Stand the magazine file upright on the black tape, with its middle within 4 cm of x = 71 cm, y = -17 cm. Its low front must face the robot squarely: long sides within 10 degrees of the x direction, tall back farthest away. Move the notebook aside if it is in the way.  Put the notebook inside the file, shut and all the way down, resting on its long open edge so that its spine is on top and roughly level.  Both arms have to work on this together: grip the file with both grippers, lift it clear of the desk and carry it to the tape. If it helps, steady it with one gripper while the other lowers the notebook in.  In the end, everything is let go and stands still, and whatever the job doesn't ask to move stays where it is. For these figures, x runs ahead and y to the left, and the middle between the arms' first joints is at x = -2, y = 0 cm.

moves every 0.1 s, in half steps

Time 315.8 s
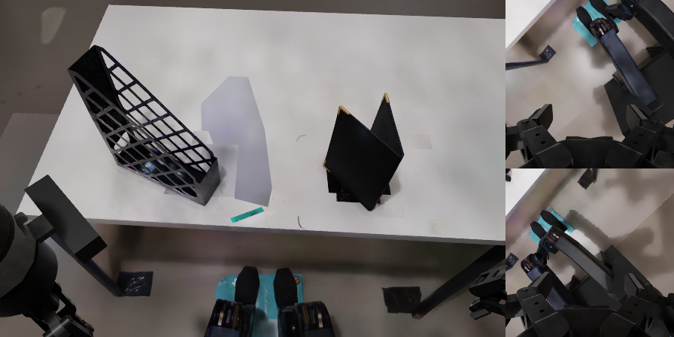C557 R572615261501600500567499425085 L444619273497600499570501429085

R501502514504492498500 L497498510502496496500
R500502528508486495500 L494496522505490492500
R502506562515468487500 L487490551509480487492
R502512586521456481500 L481488569511472487492
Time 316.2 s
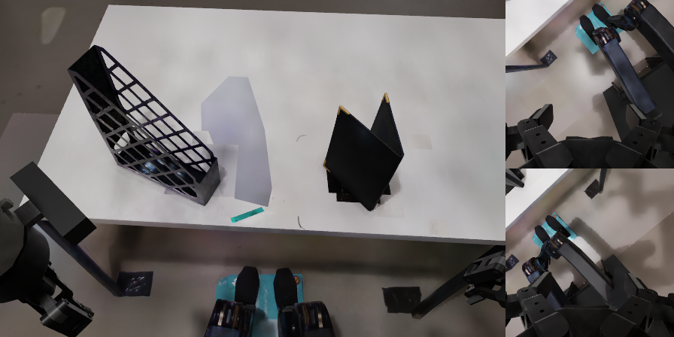C557 R573615266504600505572501431085 L443618277502600503574500433084

R501516610531442478494 L474484592513462489485
R500518618535438480494 L469482602515456489492
R500516622537436481493 L469480608517454489485
R498518622537438483500 L467480608519454491492
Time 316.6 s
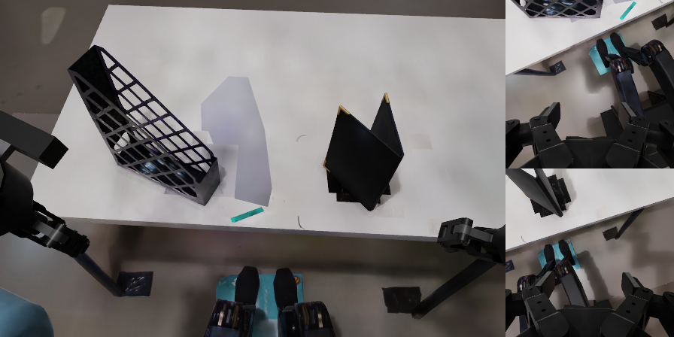C557 R574617290511594532594500467078 L437614297507599515590500457065

R498518620539438489495 L467482608520454493485
R496518621540436495500 L465480609520454495493
R498518620540436499495 L465480609520454495486
R496518621540438501500 L467480608522454497492
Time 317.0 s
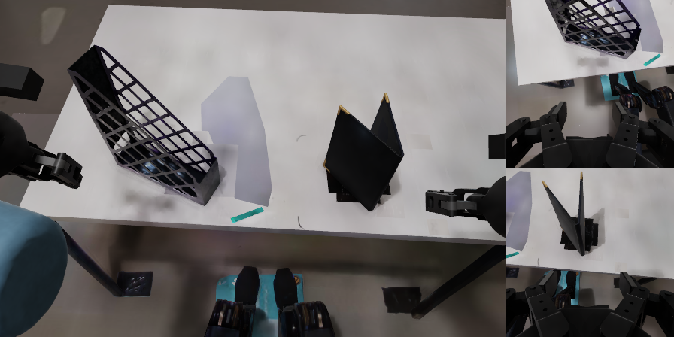C557 R573618313496582558600500506073 L432610317505595530599500484050

R495528611534448504500 L465482609522454499484
R491536603528456506500 L465482609522454499492
R488548583514474505500 L467484600518458501488
R485554571508486503500 L470484592516462501494
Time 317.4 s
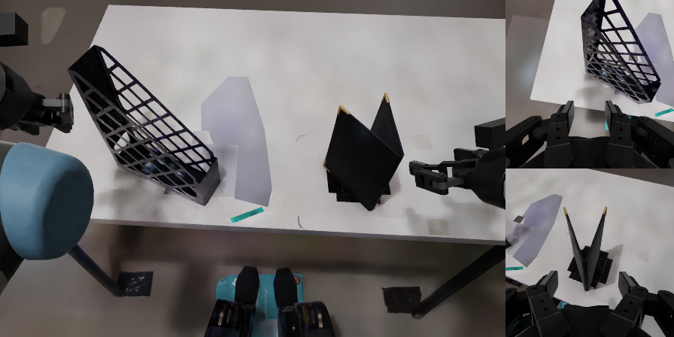C557 R572624331479571567595500530072 L426606336496591542599500511035

R487546545 L478490566512472503493
R490536531 L485494545508480501500
R495516512 L491500519504492502500
R496510506 L497500508
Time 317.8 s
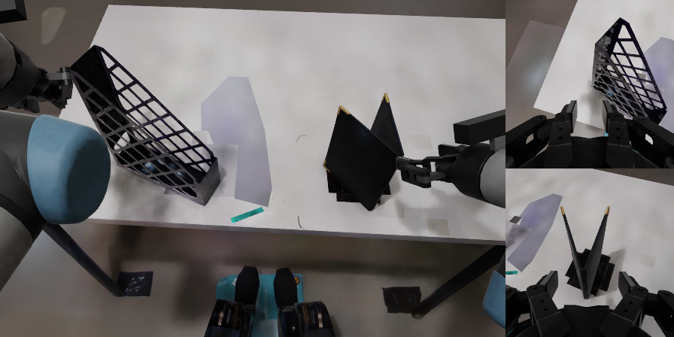C557 R570630336478571567595500531072 L424605344490588546598500522030

hold
R498504500 L498504498
R498504500 L498504498
R498504500 L498504498
L498504498
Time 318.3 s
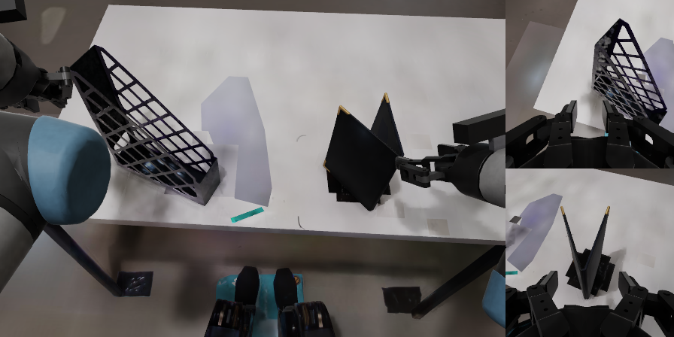C557 R570630336478571567595500531072 L424605344490588546598500522030

L498504498
L498504498
hold
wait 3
R496510506500500500494
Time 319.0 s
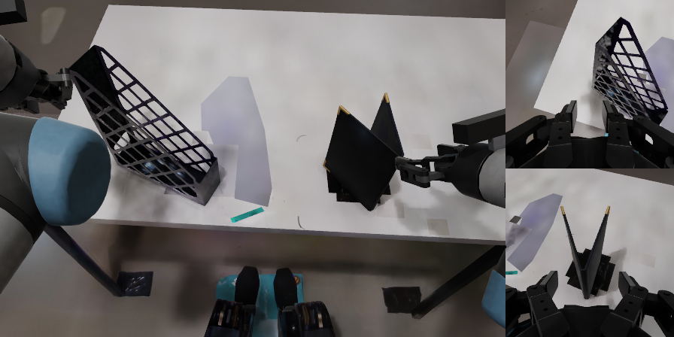C557 R570630336478571567595500531071 L424605344490588546598500522030

R491520513500500500494
R482540527500500500487
R476552538500498500493
R479552542500498500491
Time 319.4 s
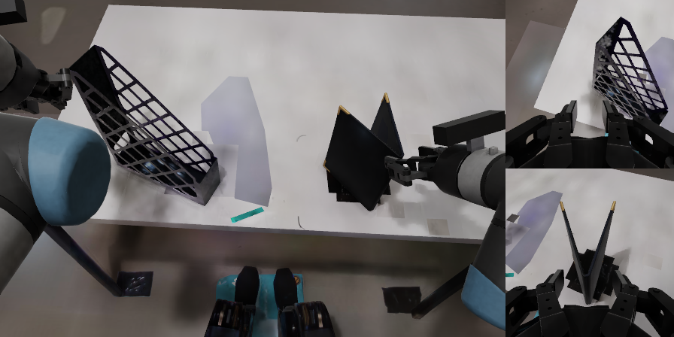C557 R567636340478571567595500531058 L424605344490588546598500522030

R482544537
R490526527
R493518518
R499506510
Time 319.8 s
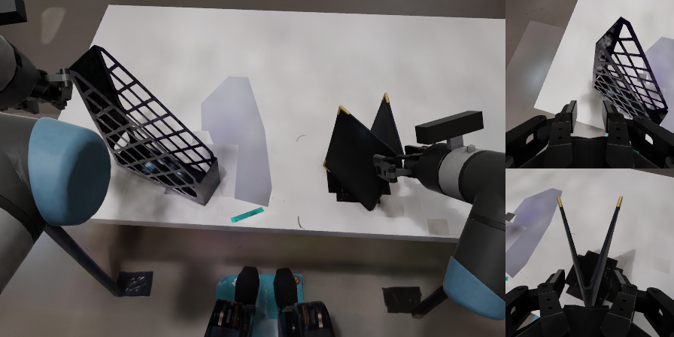C557 R565643345477571567595500532056 L424605344490588546598500522030

R500502504
hold
hold
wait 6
R500498500500500500460
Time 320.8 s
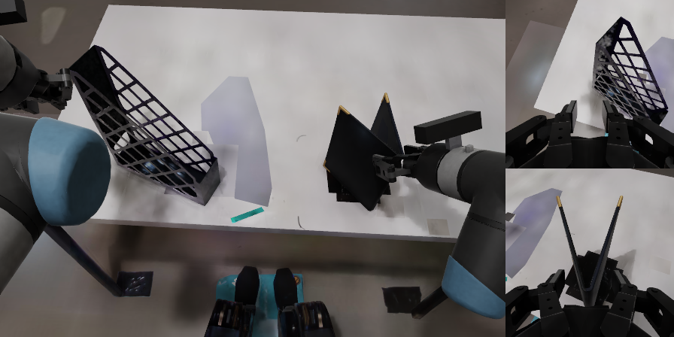C557 R565643346477571567595500532055 L424605344490588546598500522030

R500498500500500500460
R500498500500500500460
R500498500500500500460
R500498500500500500474
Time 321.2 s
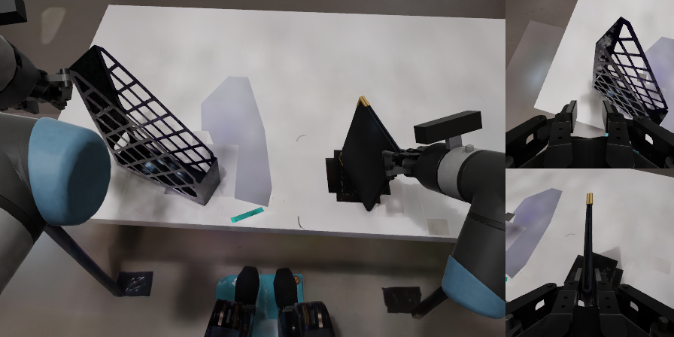C557 R565643346477571567595500532013 L424605344490588546598500522030

R500498500500500500487
R500498500500500500488
R500498500500500500488
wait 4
R500488502
R500478502
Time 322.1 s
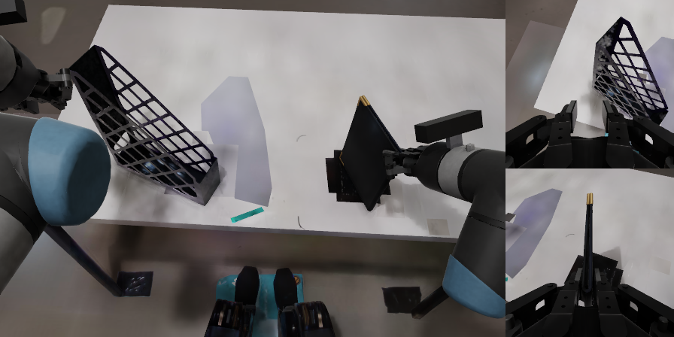C557 R565642346477571567595500532012 L424605344490588546598500522030

R494458500502492494490
R488446499505484488490
R470442498512460471490
R458450497515440459490
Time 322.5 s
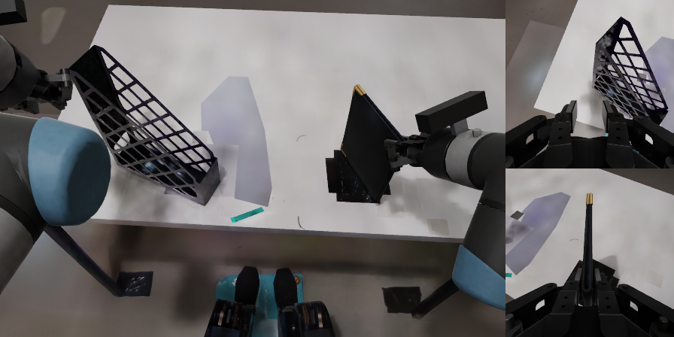C557 R562633346475571566588488546012 L424605344490588546598500522030

R444458496521422448490
R442462496524418446490
R438464496528416446490
R438464496530416444490
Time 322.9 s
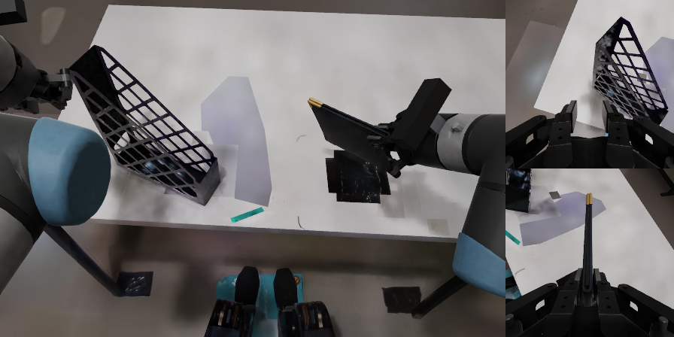C557 R552626345466571562546455576012 L424605344490588546598500522030

R438464496532416446490
R439464494533416448490
R439464494535416450490
R437464494537416449490
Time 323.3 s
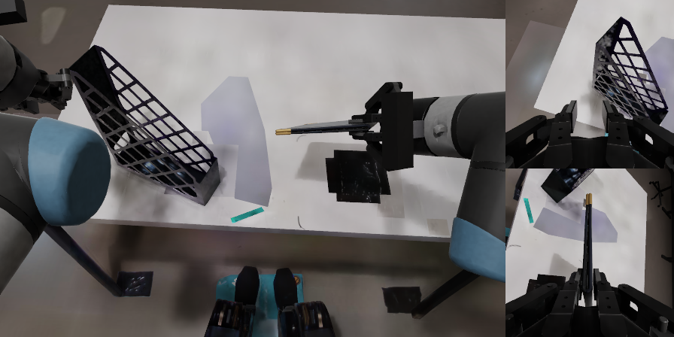C557 R541620344458571557486433573012 L424605344490588546598500522030

R438466496539416451490
R438464496539416453490
R440464496541416455490
R439464494543416455490
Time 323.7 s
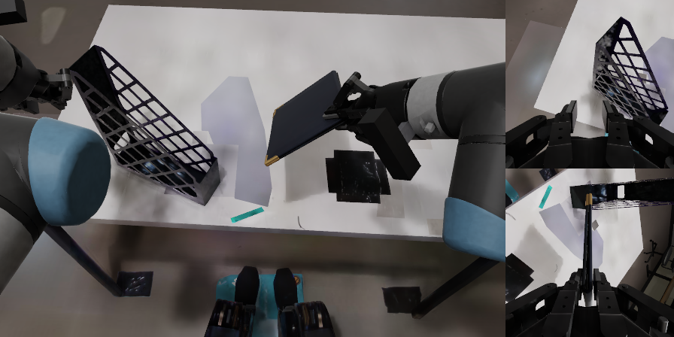C557 R531613343451571551436431534012 L424605344490588546598500522030

R439464494545416457490
R437464494545416459490
R435464494547416461490
R436468496550416463490
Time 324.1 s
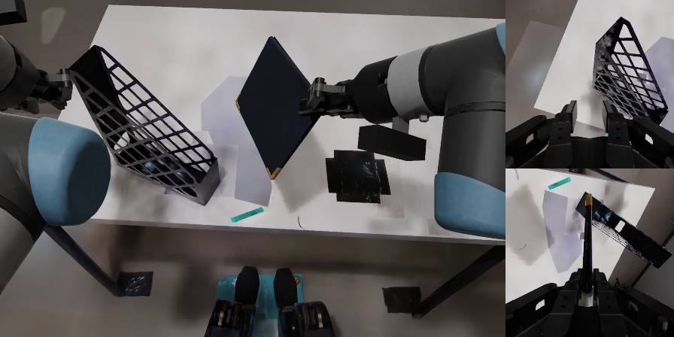C557 R520606342445571544417450476012 L424605344490588546598500522030

R426470497550416465490
R416474500550416465490
R408476500548422467490
R408480500548424471490
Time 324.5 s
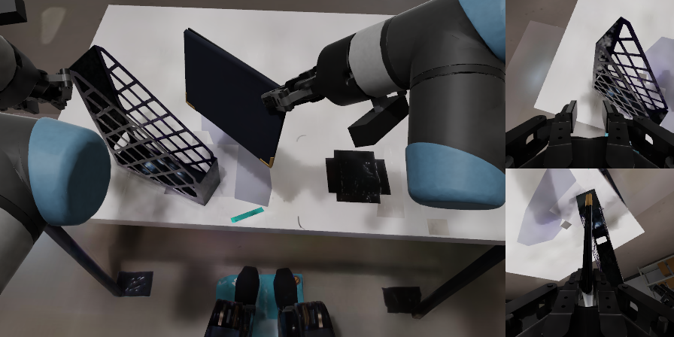C557 R506600342440571537435483426012 L424605344490588546598500522030

R430486501535444480490
R448494500525458486490
R476502502510482493490
R488506501504492498490
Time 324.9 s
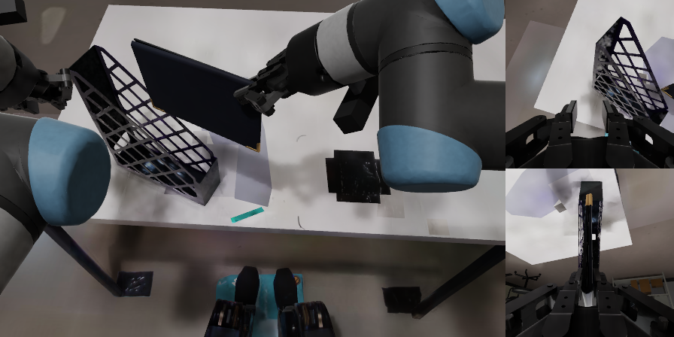C557 R498598342437571533454500411012 L424605344490588546598500522030

R498508502
R498508502
R498508502
R498508502
R498508502
R498508500
R498508500
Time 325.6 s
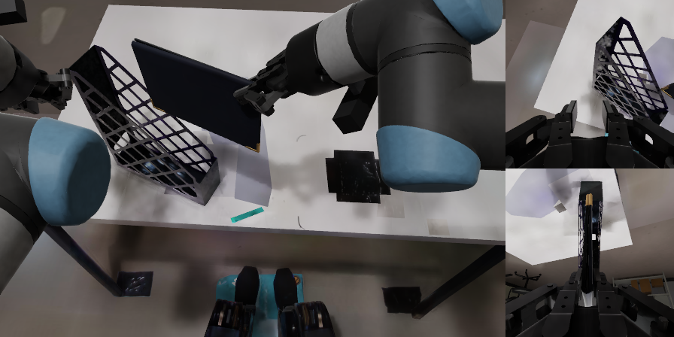C557 R497598342437571533454500411012 L424605344490588546598500522030

R498506500
R498504500
R498504500
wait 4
R488510507
R479518511
R452536525
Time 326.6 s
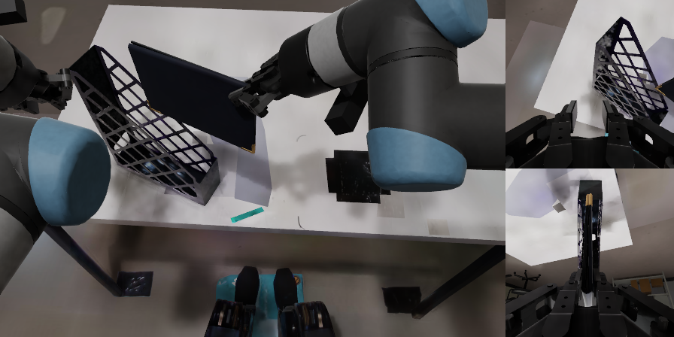C557 R495601343437571532454500411012 L424605344490588546598500522030

R434546535
R415558546
R411562548
R411566546
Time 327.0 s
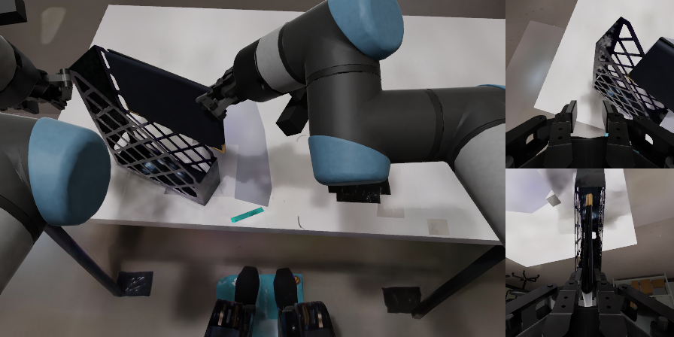C557 R480611351437571532454500411012 L424605344490588546598500522030

R415566544
R438572532
R456576525
R481586511
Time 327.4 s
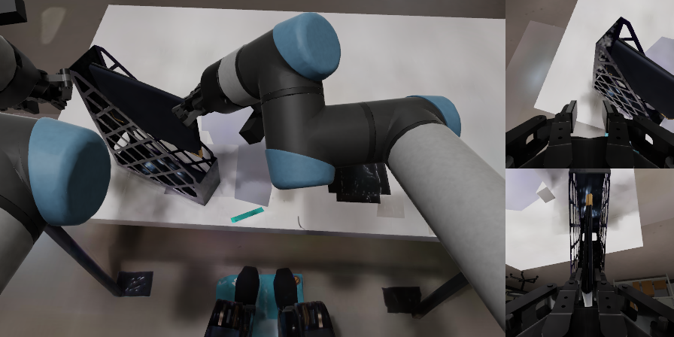C557 R469624356437571532454500411012 L424605344490588546598500522030

R490590507
R502594500
R502594500
R502592500
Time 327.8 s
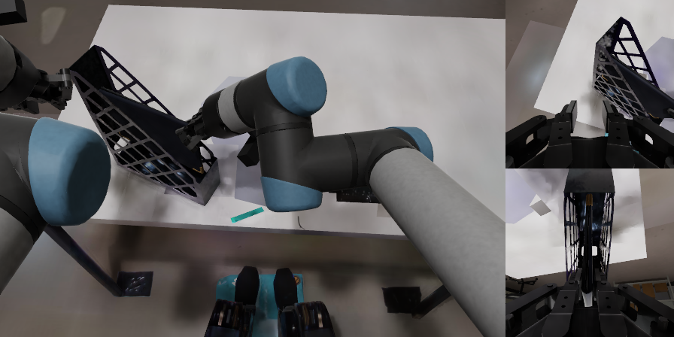C557 R469640357437571532454500411012 L424605344490588546598500522030

R502590500
R502574500
R502562500
R502540500
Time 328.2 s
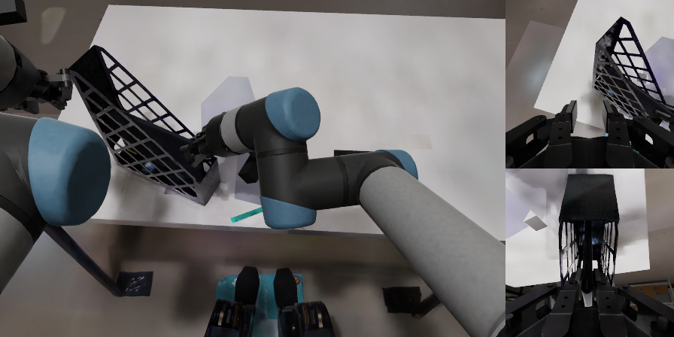C557 R469651357437571532454500411012 L424605344490588546598500522030

R502528500
R502512500
R502508500
R502504500
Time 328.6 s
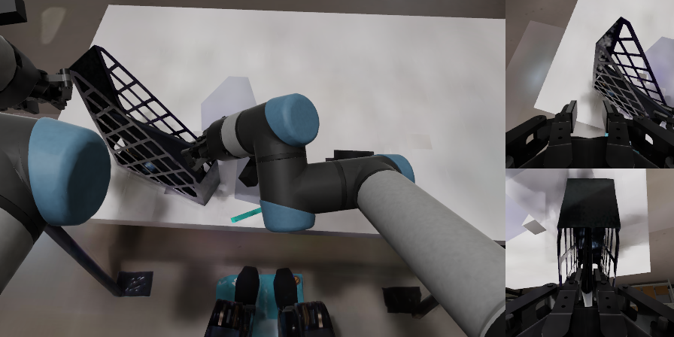C557 R469654357437571532454500411012 L424605344490588546598500522030

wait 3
R502504500
R502506500
R500506500
R500506500
R502506500
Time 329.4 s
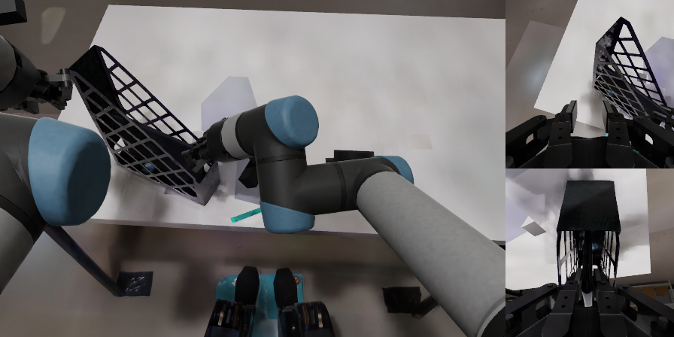C557 R469655357437571532454500411012 L424605344490588546598500522030

R502506500
R500508500
R500508502
R502508500
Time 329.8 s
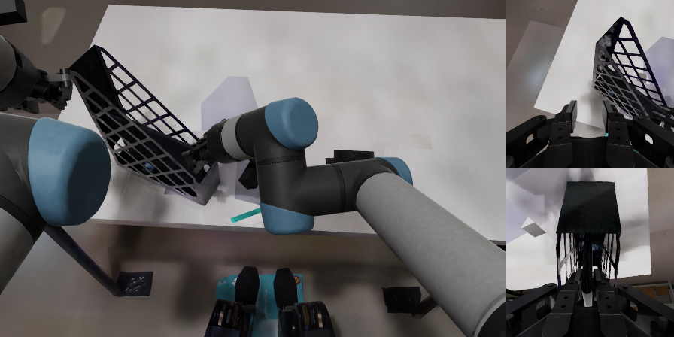C557 R469656357437571533454500411012 L424605344490588546598500522030

R500500500
hold
R500498500
hold
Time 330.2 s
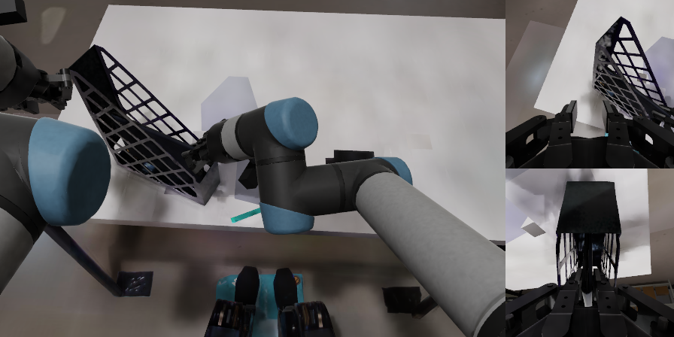C557 R468656357437571532454500411012 L424605344490588546598500522030

hold
R500498500500500500514
R500496500500502500512
R500496500500502500512
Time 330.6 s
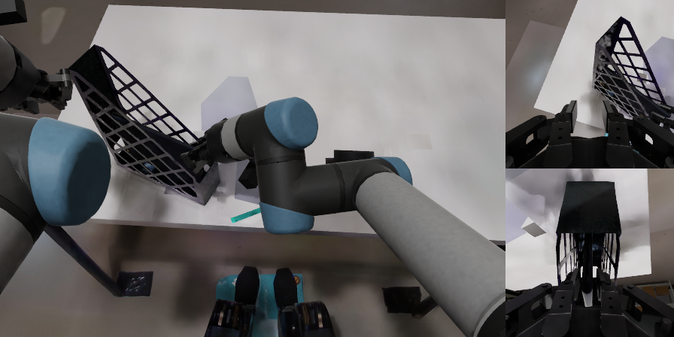C557 R469656357437571533454500411023 L424605344490588546598500522030

R500494500
R502482500 L503502510498488498500
R502470500 L507506520496478498500
R502444500 L515514541494456498500
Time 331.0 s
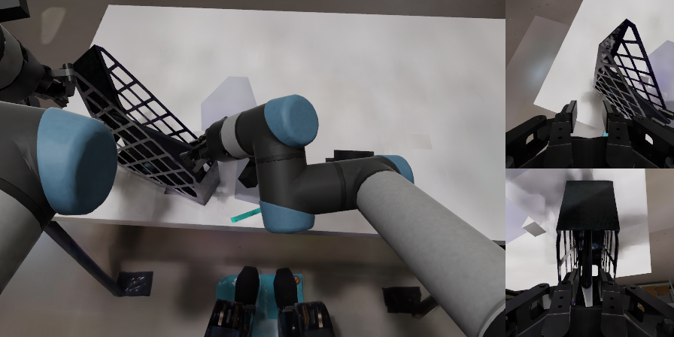C557 R469654356437571532453499412024 L424606346486589543595500531030

R504426500 L522522555494442498500
R501420512504500502500 L527526568494428496500
R495426522504500506500 L527526568494426494500
R485446549509500511500 L529526568494428494500
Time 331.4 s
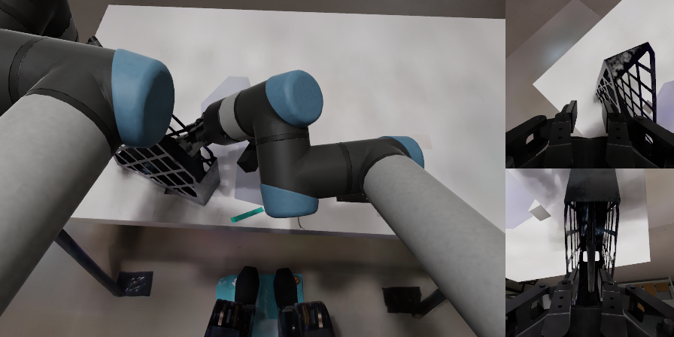C557 R468644358437570533453500412024 L427610355474591532577500563030

R478460564509500517500 L529526566494428494500
R480476561509500515506 L524520553496444494500
R485484545505500512506 L519516541498460496500
R494492522502500506505 L511508519500482498500
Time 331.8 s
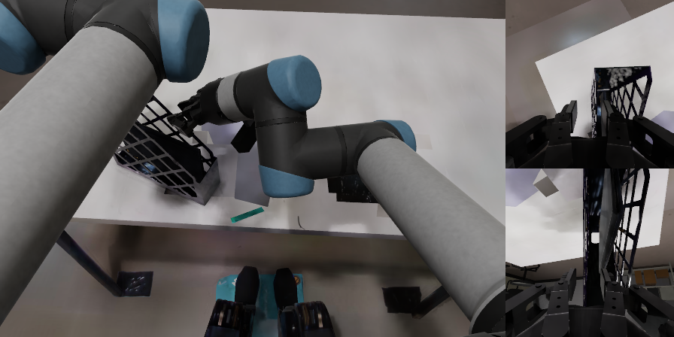C557 R464638368431562536454500411030 L431613365467593518548500588030

R499496512 L507504512500492500500
R504498504 L504502502
R504500504 L504502502
R504500504 L504502502
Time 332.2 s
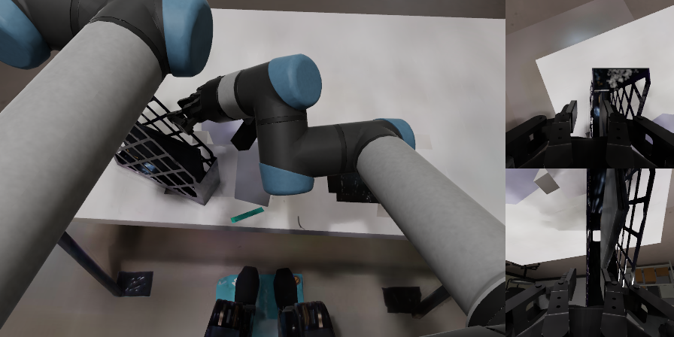C557 R464638369430562536454499411030 L431614366467593517546500589030

L504500502
L504500502
L504500502
L504500502
L504500502
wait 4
R494502502 L498508502
R490506505 L496512504
R479516511 L490528507
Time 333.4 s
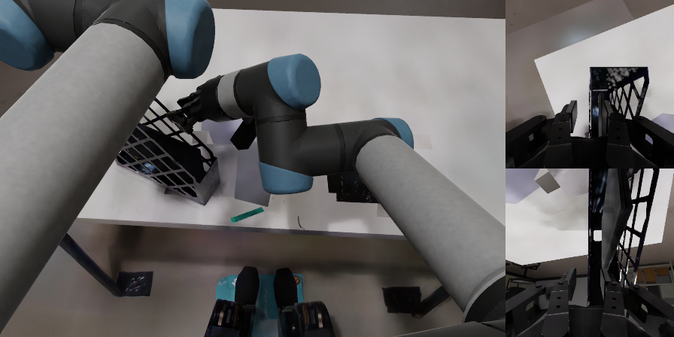C557 R464639370430561536454500411030 L432615366467593518546500589030

R471524514 L486538507
R465530518 L480548507
R465530516 L480548507
R471524512 L482540505
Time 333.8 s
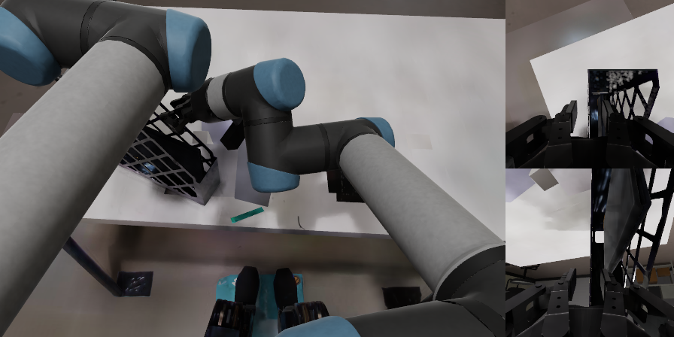C557 R459643373430561537453500411030 L430621368467593518546499589030

R476516508 L488530503
R488508503500500498470 L492516501498500500469
R492504501500500498470 L494510498498500500469
R496502496500500500472 L494506498498500500472
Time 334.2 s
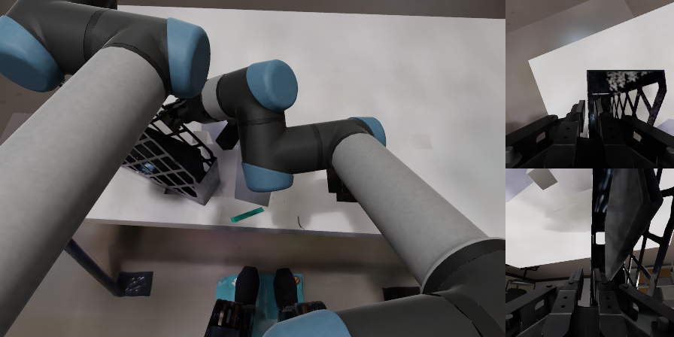C557 R457645374430562537453500412014 L429624369467593517546500589013

R494500496500500500487 L496504498500500500487
R496500496 L496504498
R496500498 L496504496
R496500496 L496504496
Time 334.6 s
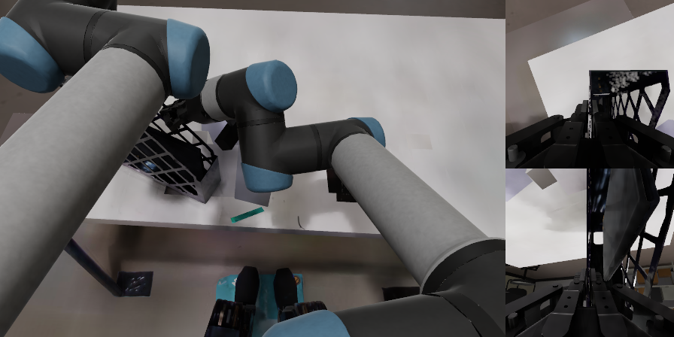C557 R457645374430562537453500412004 L428624369467593518546500589004

R496500496 L498504496
R498500496 L498504496
R498500496 L498504496
R496500496 L496504496
R496500496 L496504496
R498500496 L498502496
L498504496
R498500496 L498504496
R498500496 L498502496
R498500496 L498502496
L498504496
L498504496
R498494498 L498496496
R498486498 L500490496
R508472497500502500496 L508474499498504500496
R518458497500506500496 L516462503500506498496
R538450497502512500496 L537454508500512498496
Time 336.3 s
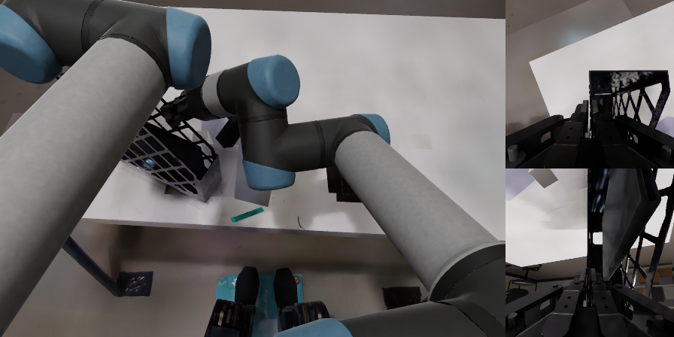C557 R458641373431562538452500413004 L430620369467593518548500588004

R552452496502514500496 L549454509500514498496
R572462495502520500496 L571464513500520500496
R584472494500524500496 L581476517502524500496
R606486493500530500496 L604488523502530500496
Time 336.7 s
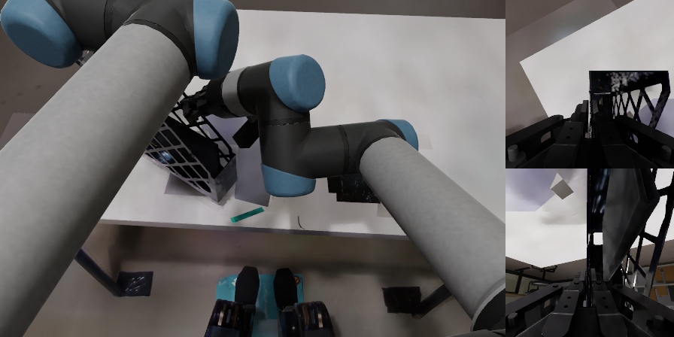C557 R471636372437562546441500419004 L442615371470593522559500581004

R618488492502534500496 L616492526500534500496
R634492491502538500496 L636496529500538500496
R644492490502542500496 L646496528500542500496
R650492488500542500496 L656496530502544500496
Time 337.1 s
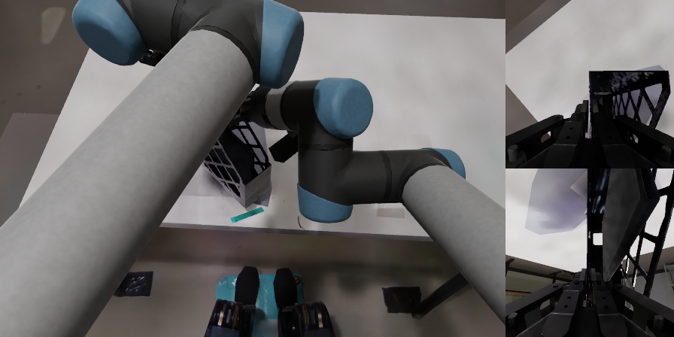C557 R494636370449562560424500435004 L466615376475593528576501565004

R649492486502544500496 L658496529502544500496
R649492486502544500496 L662496527502544498496
R647492486502544500496 L662496525500544498496
R647492486500544500496 L666496523500544500496
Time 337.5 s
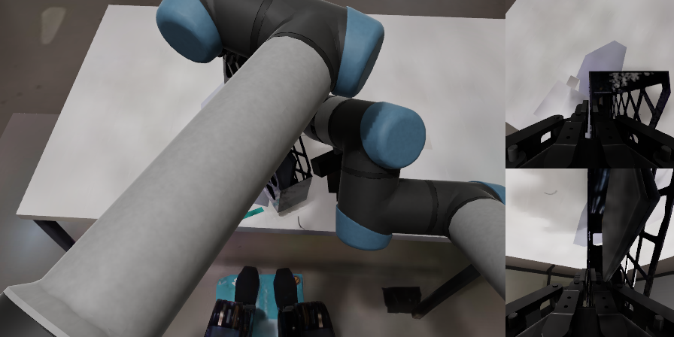C557 R520636368467562571409500458004 L495615381484593534591500542004

R645494484500544500496 L666496523500542500496
R643494484502544500496 L666498519500542500496
R641492484502542500496 L664498519500542498496
R629494485502538500496 L651498514502540500496
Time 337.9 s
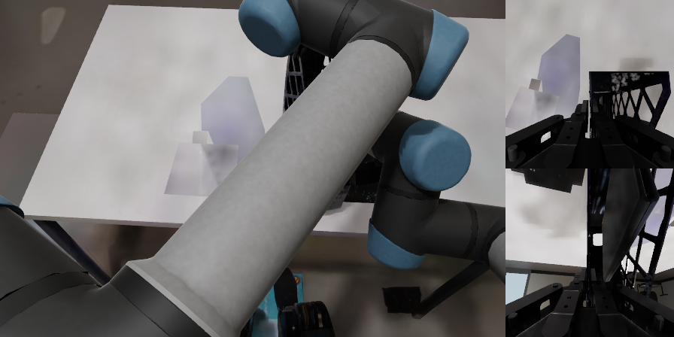C557 R545636365487562577401500483004 L524615384494593536599500517004

R617494486500536500496 L641498512502536500496
R597500487500530500496 L617502508500530500496
R588504490500526500496 L605508509500526500496
R568512491502520500496 L582518504500520500496
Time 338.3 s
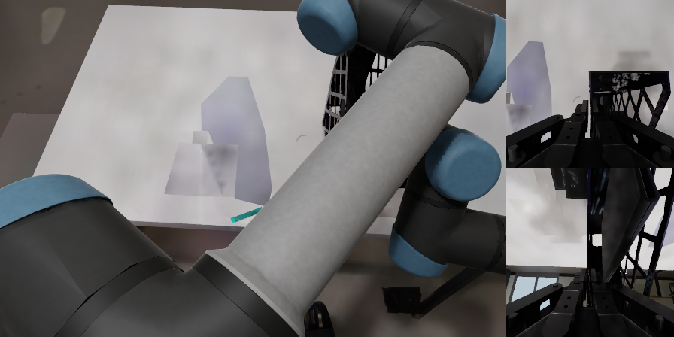C557 R562637363501562578400500501004 L545616386501593537600500498004

R558518492502518500496 L568522503502516500496
R538526495502512500496 L544530503500510500496
R528528498500508500496 L532532502500508500496
R512528499 L514532503
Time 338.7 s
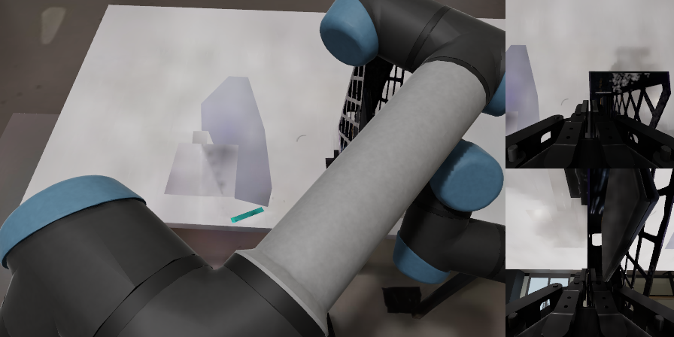C557 R569641362506562578400500508004 L553620386503593537600500492004

R508526499 L506528502
R504520500 L502522502
R502514500 L500516500
R502506500 L500508500
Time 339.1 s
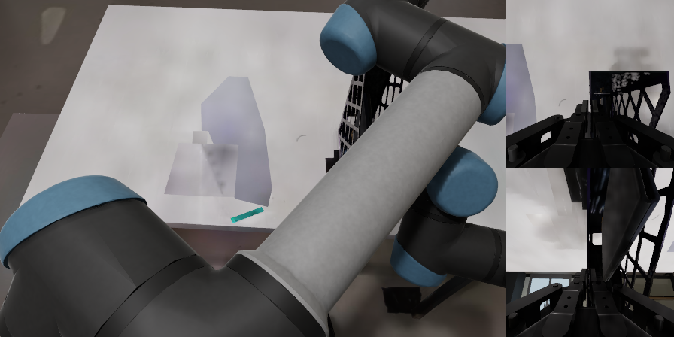C557 R569644362507562578400500509004 L554624386503593537600500491004

R502504500 L500506500
hold
hold
R502500500500500500522 L500502500500500500522
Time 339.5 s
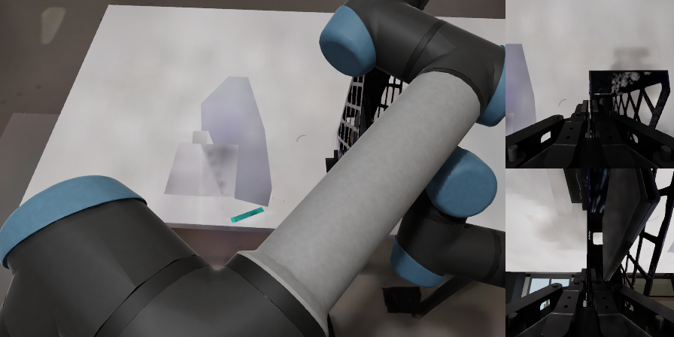C557 R569645362507562578400500509004 L554624386503593537600500491004

R502500500500500500522 L500500500500500500522
R502500498500500500522 L500500498500500500522
R502498498500500500510 L500498498500500500509
R499490488 L500486494
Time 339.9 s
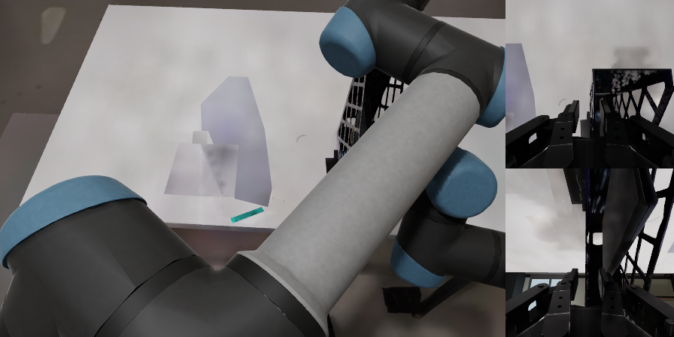C557 R569645361507562578400500509026 L554624386503593537600500491026

R499482480 L499472490
R497464458 L499444480
R498450442 L498424472
R495438430 L498406466
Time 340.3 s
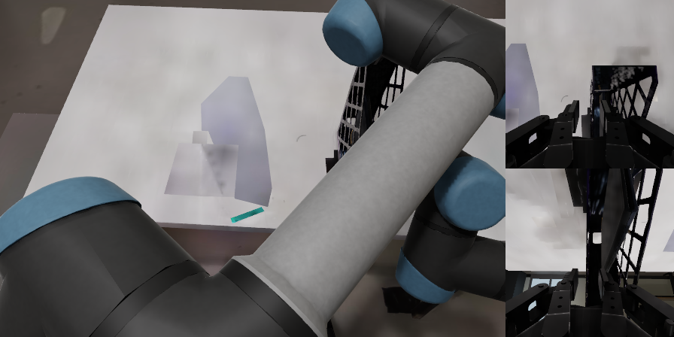C557 R569639354507562578400500509026 L554616382503593537600501491026

R495438430 L498404466
R496452446 L498422474
R497466460 L499442480
R499484482 L497468490
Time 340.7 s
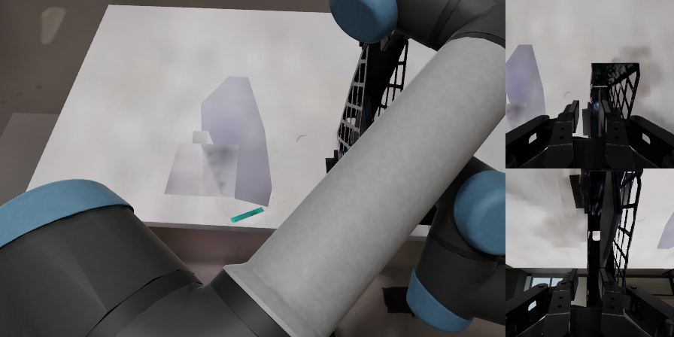C557 R568632345507562578400500509026 L553606378503593537600501491026

R499490492 L500478494
R502496500 L500486498
R502496500 L500486498
R502494500 L498490500
